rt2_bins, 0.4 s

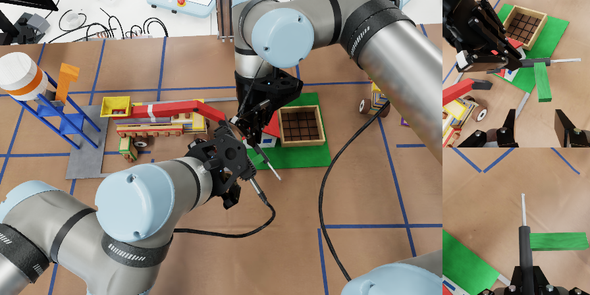R 481 -65 218, -47 -2 -88, -60 74 30, 14. L 395 -5 273, 43 -32 -84, -83 -51 -23, 42. Camera 192 -19 828, 41 5 -91, 0 -100 -5

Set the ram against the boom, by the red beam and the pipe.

0 129 131 130 129 129 126 255 128 127 128 128 128 128 132
